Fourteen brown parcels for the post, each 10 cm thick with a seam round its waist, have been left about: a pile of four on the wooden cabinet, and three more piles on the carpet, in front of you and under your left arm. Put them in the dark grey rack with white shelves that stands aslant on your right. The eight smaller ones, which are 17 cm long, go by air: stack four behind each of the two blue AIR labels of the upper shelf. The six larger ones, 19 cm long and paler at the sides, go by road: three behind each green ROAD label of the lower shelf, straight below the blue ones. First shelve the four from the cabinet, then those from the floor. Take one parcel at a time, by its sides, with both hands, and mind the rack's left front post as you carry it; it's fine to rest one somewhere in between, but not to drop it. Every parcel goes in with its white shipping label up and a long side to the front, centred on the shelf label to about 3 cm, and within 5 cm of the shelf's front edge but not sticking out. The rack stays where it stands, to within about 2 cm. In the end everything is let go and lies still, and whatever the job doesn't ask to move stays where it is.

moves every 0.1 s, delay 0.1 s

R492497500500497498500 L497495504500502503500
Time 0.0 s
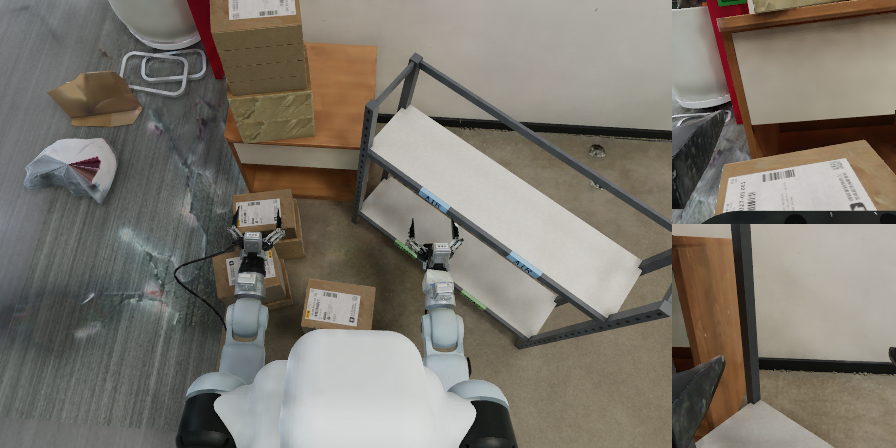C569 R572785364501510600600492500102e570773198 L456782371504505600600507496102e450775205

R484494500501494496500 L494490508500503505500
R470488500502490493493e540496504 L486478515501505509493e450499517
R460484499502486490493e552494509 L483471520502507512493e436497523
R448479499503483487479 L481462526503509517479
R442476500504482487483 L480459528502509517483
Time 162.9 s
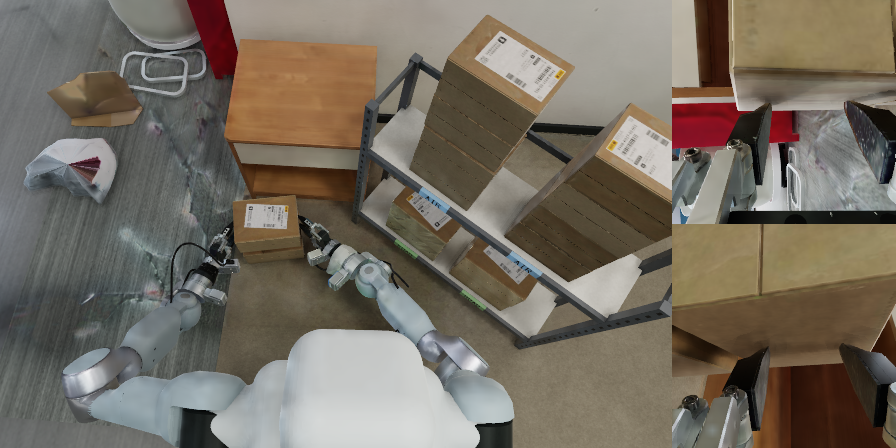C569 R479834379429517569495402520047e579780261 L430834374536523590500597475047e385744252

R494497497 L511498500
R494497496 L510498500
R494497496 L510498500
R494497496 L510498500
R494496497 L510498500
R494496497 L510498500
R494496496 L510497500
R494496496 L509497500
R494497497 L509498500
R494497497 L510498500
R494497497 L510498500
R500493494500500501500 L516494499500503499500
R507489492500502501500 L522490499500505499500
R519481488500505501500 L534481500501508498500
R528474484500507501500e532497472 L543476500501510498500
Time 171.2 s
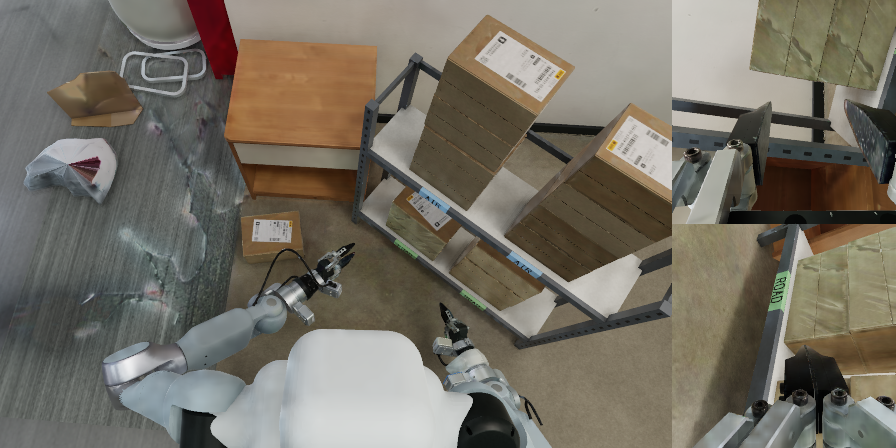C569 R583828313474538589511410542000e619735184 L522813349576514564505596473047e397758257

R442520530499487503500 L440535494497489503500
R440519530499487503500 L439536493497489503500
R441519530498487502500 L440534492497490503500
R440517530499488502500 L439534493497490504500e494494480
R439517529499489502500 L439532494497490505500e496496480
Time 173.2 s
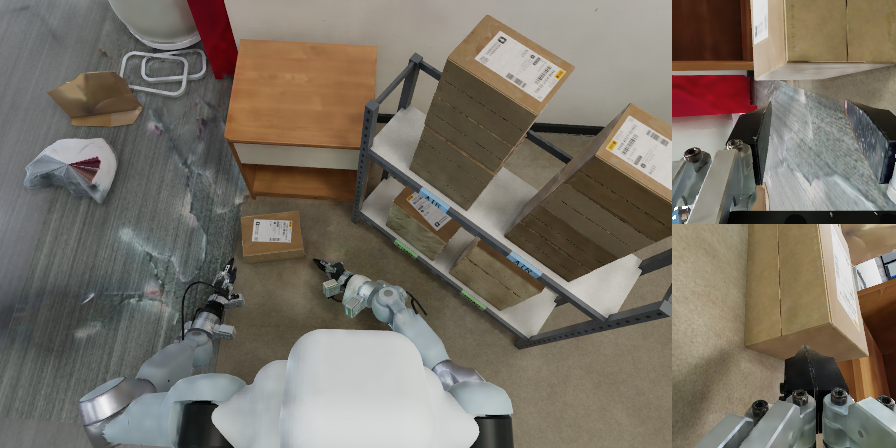C569 R489856354428539557493414550000e584781243 L427857350524533592502594466047e392754239

L502501498
L502501498
L502501499
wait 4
R499502507 L499502507
R498505515 L497505515
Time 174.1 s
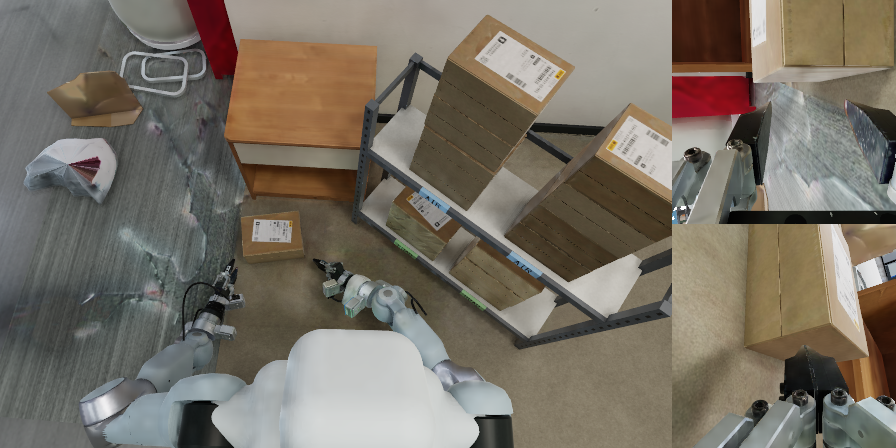C569 R489857354428539557492414550000e584781245 L428857350524533591503594465047e392755239

R495508526 L494507528
R495512533 L492509536
R494512535e485495542 L493510538
R495514533e485492543 L493510536
R493513525 L496509529
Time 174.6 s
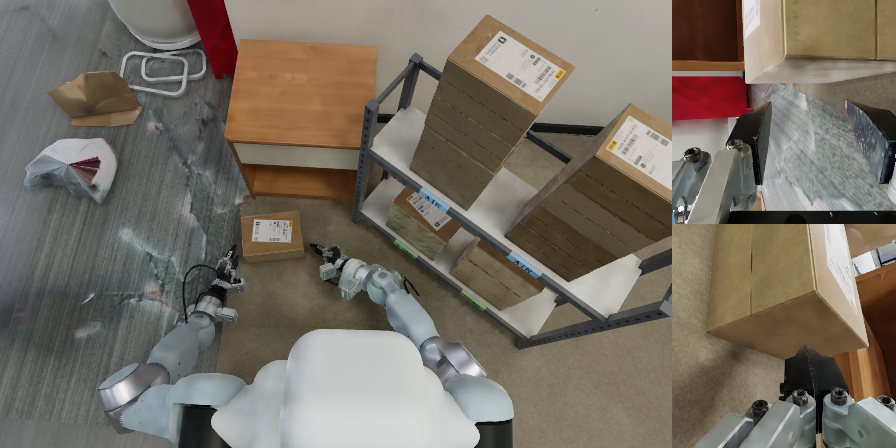C569 R486860367427538557493413549000e578781258 L427861363525533591503594466047e398760246

R492511519 L499507524
R491508511 L504505516
R491506506 L506503512
R489504500 L508501507
R488502498e498497508 L510500504
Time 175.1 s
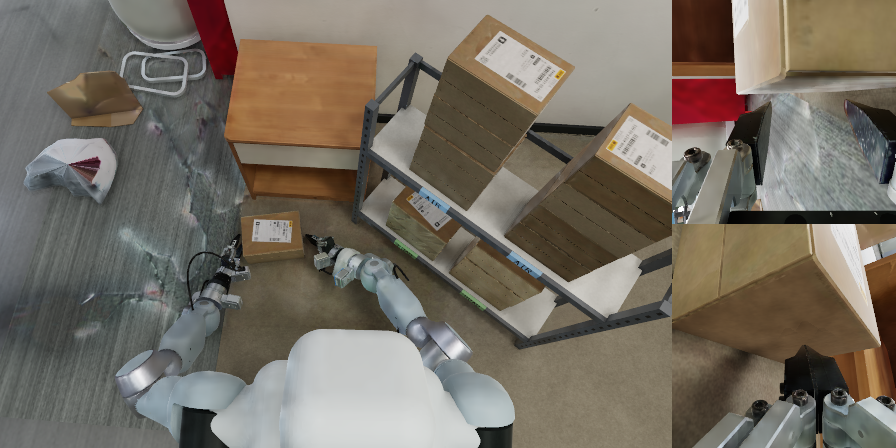C569 R481864377428539557492414550000e569778271 L429865374524533591503594466047e404765253

R489500499e501497508 L512499502
R490500498 L512498501
R492493497 L512492501
R493487497 L511486500
R492478497 L510480501
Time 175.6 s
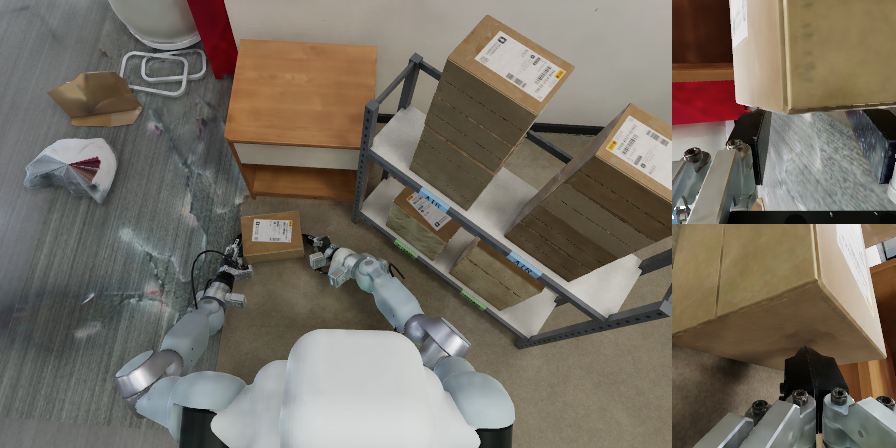C569 R479864377429541557491414550000e570777272 L431864374522534591502594465047e403764253

R491473498 L509476502
R491480498e513498500 L509483502
R491488498e507498504 L509492502
R492494497 L508498501
R491494497 L508497501
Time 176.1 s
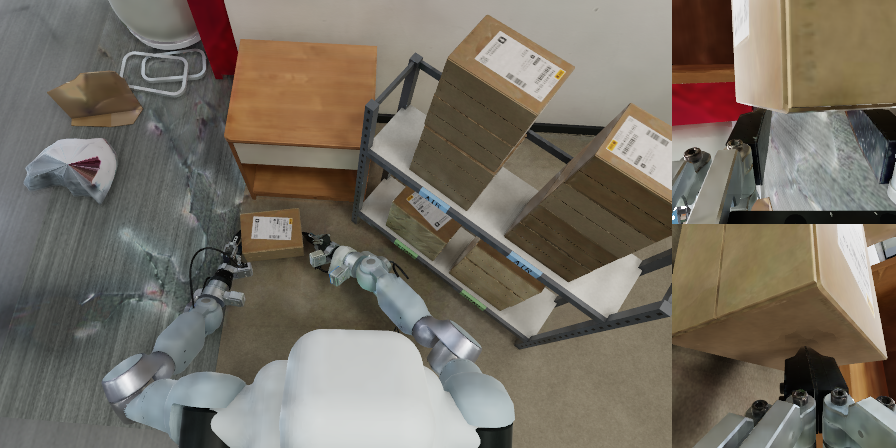C569 R479858377429540558492414550000e575777271 L431858374523533591502594465047e399761251

R491494497 L508498501
R492494497 L508498501
R492494498 L508498501
R492495498 L508498501
R492495498 L508498501
R493495498 L507498501
R493495498 L507498501
R493495498 L507498501
R493495497 L507498501
R493495497 L507498501
R493496498 L507498501
R493496497 L507498501
R493497497 L507498501
R493497497 L507498501
R493497497 L507498501
R497493496501500501500 L511494501
R500489495501502501500 L515490501501503499500
R508481492502504500500 L522482500501506498500
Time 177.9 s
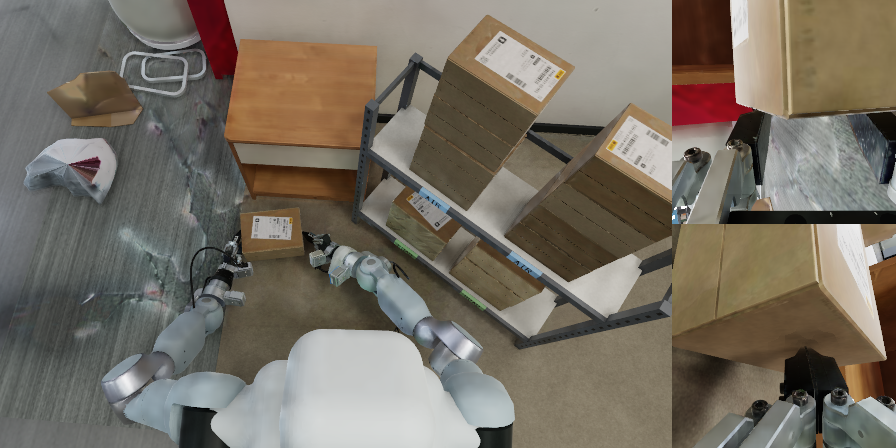C569 R480857377430540559492413549000e577777269 L432857375523533591502594465047e398760251

R513475491504506500500 L527478499500507498500
R521465488505509500500e535500471 L537469500500509498500
R527458486506511500500e538497467 L543462500501512498500
R529451482507512499500 L546454500501513498500
R531447481507513499500 L548451500501513498500
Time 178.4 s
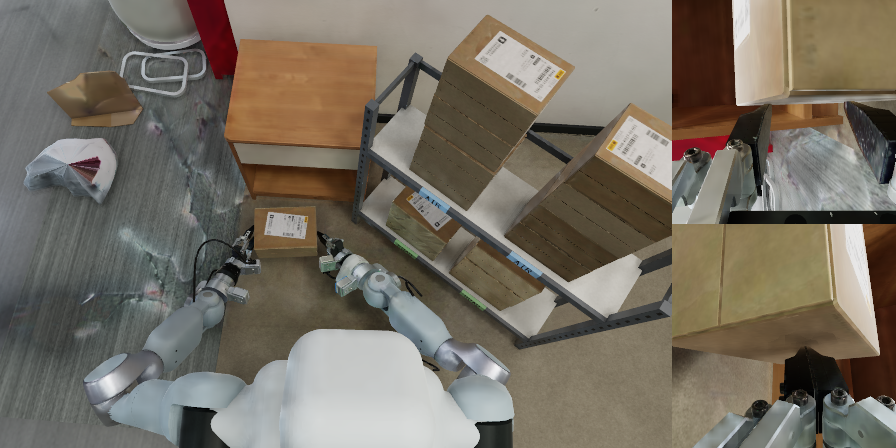C569 R494843372443538573497410544000e592777255 L446843374536533587498594465047e392753251

R533444481507514499500 L552447499501514498500
R534444481508515499500 L553447497500514497500
R533444480508515499500 L553446496501513497500
R535446480507515499500 L555447495501513497500
R535446480507512499500e507492456 L556447493501512498500
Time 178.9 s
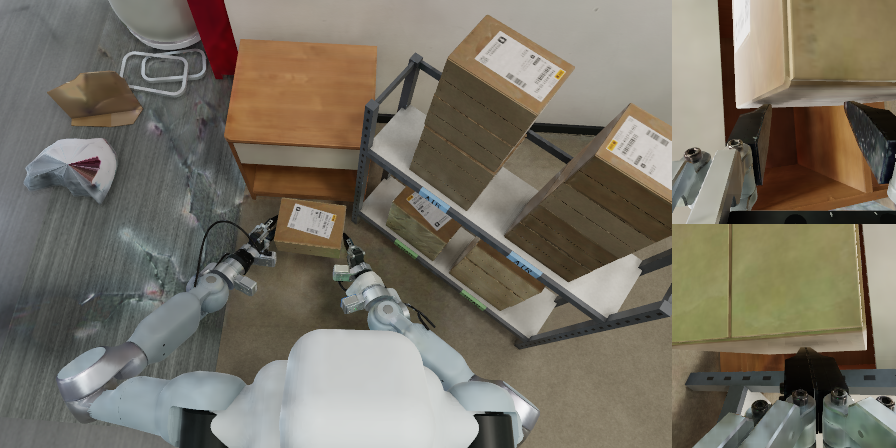C569 R515818363469530590502405532000e603774234 L468819373555533577492594466047e385743253

R535446480507510499500e504491454 L555446492501512498500e497495503
R539449481507509500500 L558447489500511497500e500499503
R540450482507507500500 L559448488500510497500
R542453484508506499500e509481460 L562451489501510497500
R543454486508506498500e503481456 L563452491501509497500
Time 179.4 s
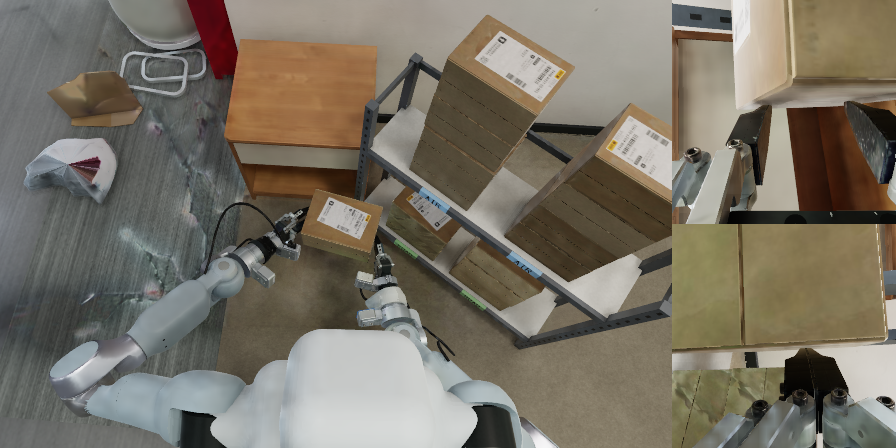C569 R538794353488519597503402520000e609767215 L492796371566533567487594467047e384741257

R546462489506507499500 L565458494500509498500
R548464493506508498500 L568461498501509498500
R549473500505510498500e491491472 L570470505501509499500
R549480505505510498500e478499472 L570478510500509499500
R546492512503511499500 L568491518500508500500e548529541
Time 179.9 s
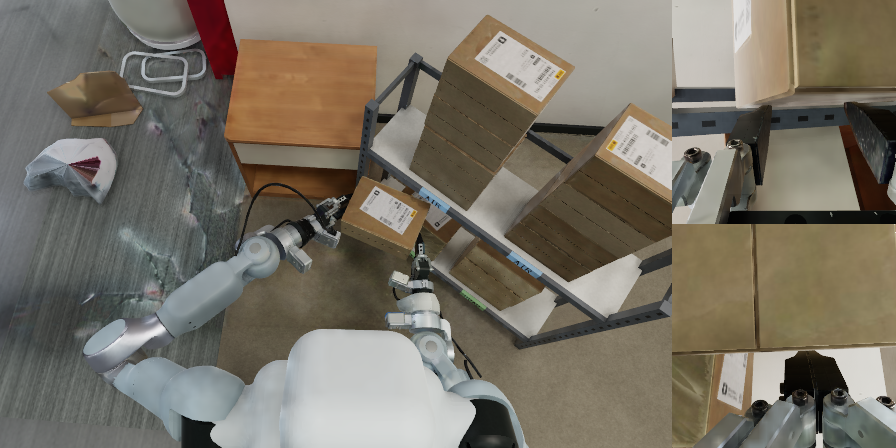C569 R564778350506509599502400509000e608760199 L522779374574532559483594470047e396751270

R544499517502512499500 L565500523501506501500e552526540
R540506522502512499500e466523505 L561507526500506500500
R538510525501512499500e457527508 L558512527500506501500
R530513523500510500500 L549515523500505501500
R524511520500509499500 L543514518499505501500
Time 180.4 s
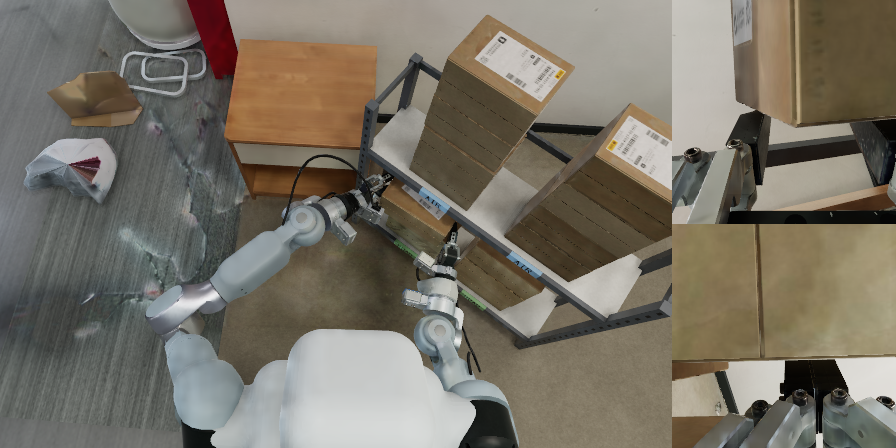C569 R586778357528506596502400506000e594767198 L548779388577532555479594473047e418760288

R516509515499507499500e468517512 L533512511499504501500
R510507512500505500500e466514507 L526508506500503500500
R503509507 L517511498499503500500
R498511504 L512513494499503500500
R496511503 L509512492
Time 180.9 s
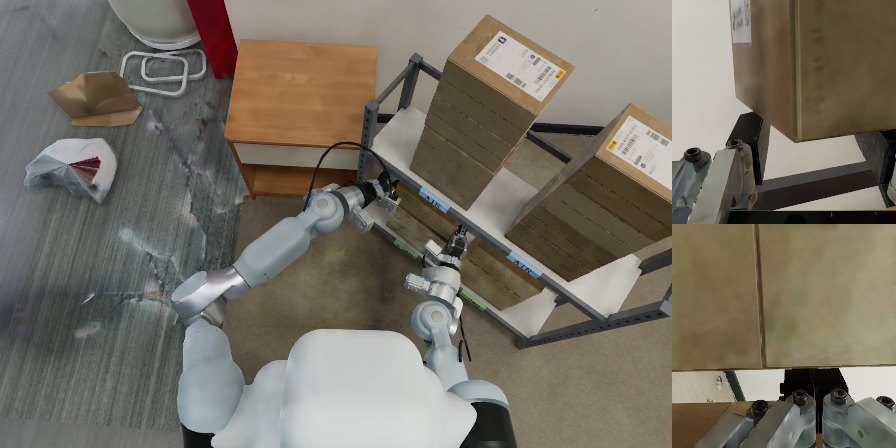C569 R596783362541506591503400505000e581775204 L560784396578533554477594474047e431760297

R496510503e491502499 L509511491
R497506502e491501498 L508508492
R498504500 L507506492
R502503496 L503504496
R507503492 L498504500
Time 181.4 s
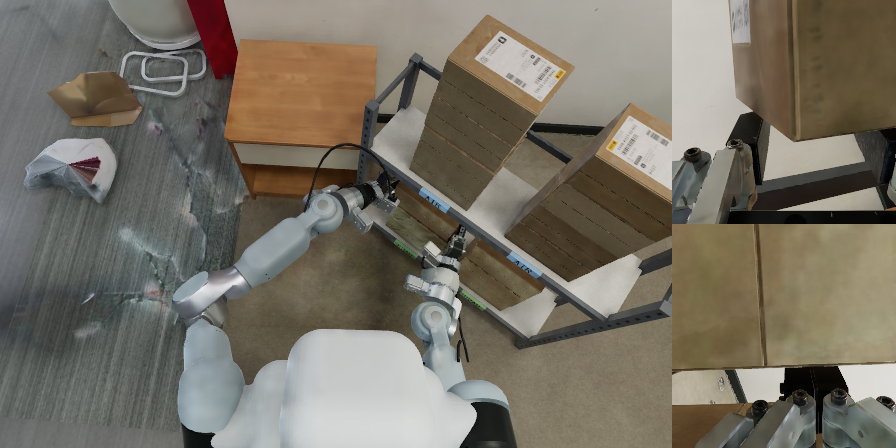C569 R596786363541506591503400505000e578775204 L560787397578533553477594475047e431760297

R510502491 L493503504
R512502491 L488503509
R510502494 L488503510
R506502498 L491503508
R504501499 L494502505
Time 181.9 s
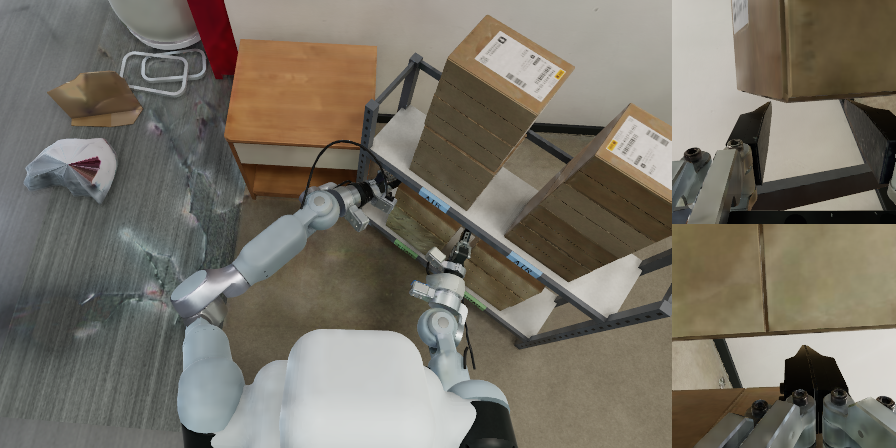C569 R598786359539506592503400505000e580773200 L559787397580533550477594475047e431760297

R504501499 L494502505
R504502499 L494502505
R504503499 L494503505
R503503499 L494502505
R502502499 L496501503
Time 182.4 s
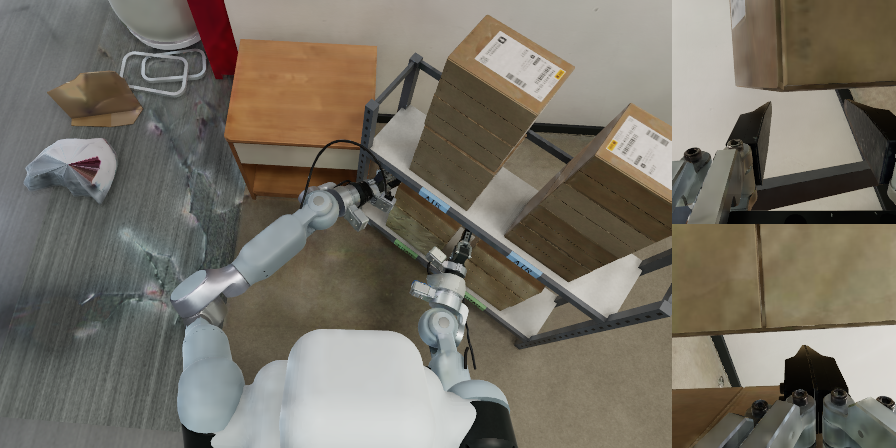C569 R599786359539505592503400505000e580773200 L558788398580533551477594475047e431760297

R501501500 L498500502
hold
hold
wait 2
R496501492499498500500 L493501495
R491501484499496500500 L487502490
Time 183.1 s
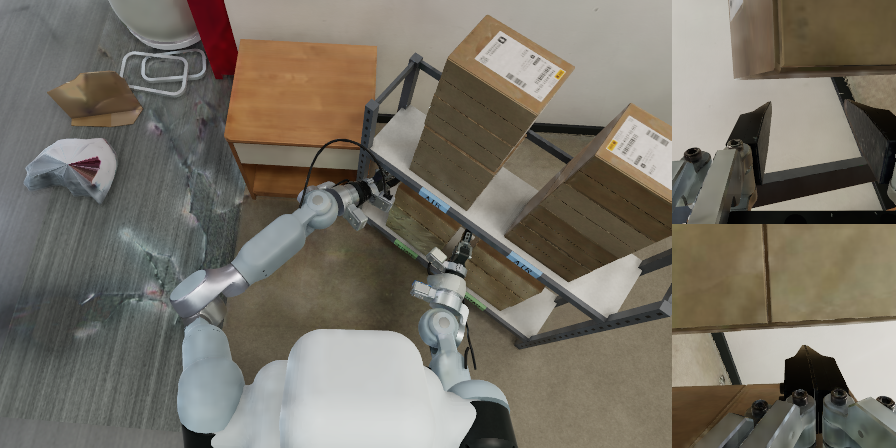C569 R599787359539506592503400506000e581771198 L557788398579533551477594475047e429759296

R482502470499493500500 L477504479501500500500
R476501460499492500500 L471503470
R471504452498490500500 L464505461501501500500
R468504450498489500500 L463504456502502500500
R474504456498491500500 L469504459
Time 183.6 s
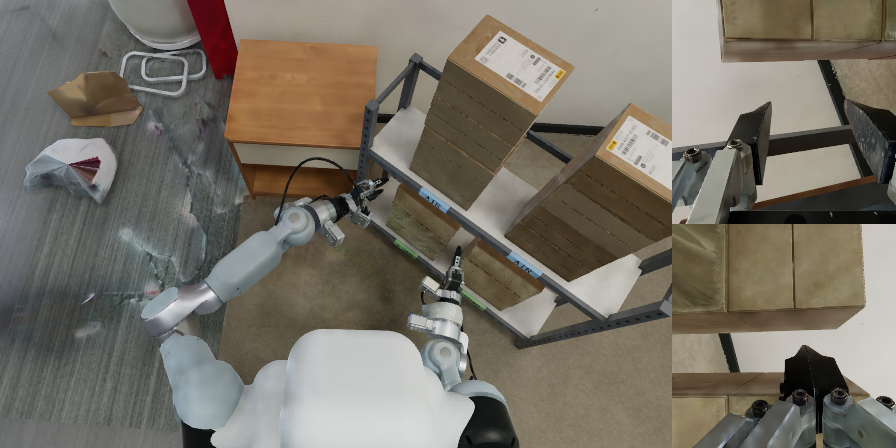C569 R588788341526508596501400508000e584759182 L541790387579533552476594476047e414759286

R479503464498492501500e516466476 L476502464
R489500473499495501540e516473484 L485499472499502500529
R496499478499497500540 L490499479499502500529
R507495485501502501540 L499493490500501499536
R518492490503506502540 L504492498499500499521
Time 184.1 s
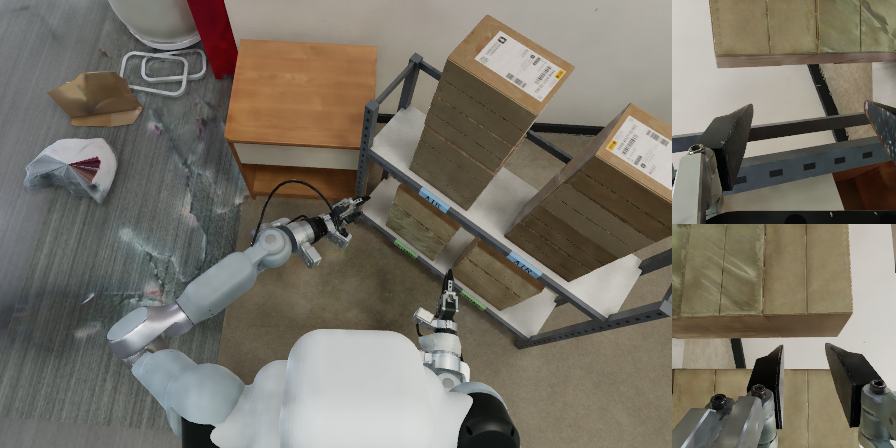C569 R582789326518510598501401511035e589745171 L529791374579533551475594477075e401755275

R517492494503506501540 L507491502499499498512
R513494496502506501537 L508490503e507506501
R506496498501503501522 L506495501
R501497499501501500510 L503498499
R500498500 L502500497
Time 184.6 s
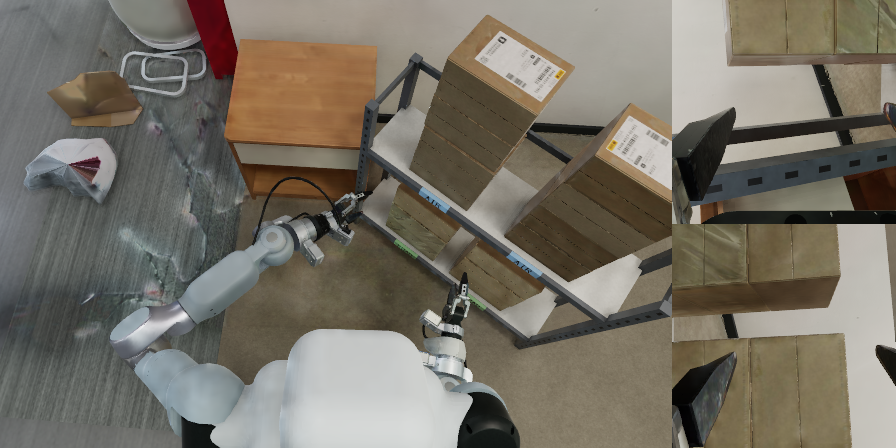C569 R588787323526508596503400507089e586743169 L531788375579533552477594476091e403756275

L502501498
L502500498
L502500498
L502500498
L502500498
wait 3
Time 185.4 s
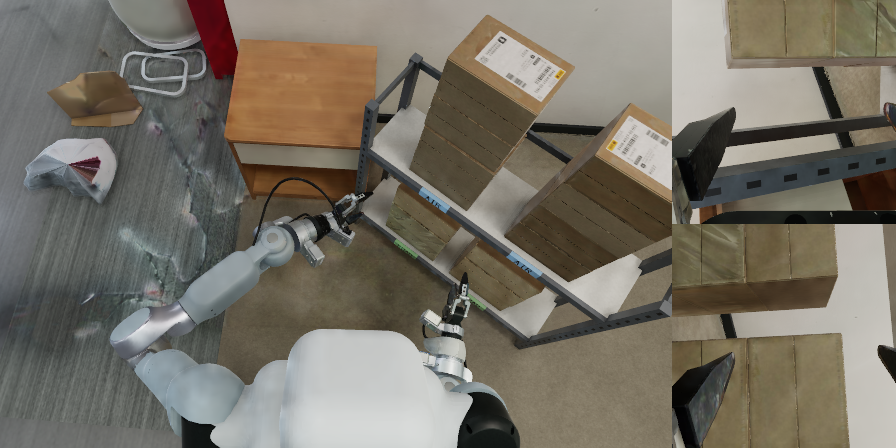C569 R588787323526507596503400507091e585744169 L531788375579533551477594475091e403756275

hold
hold
hold
hold
hold
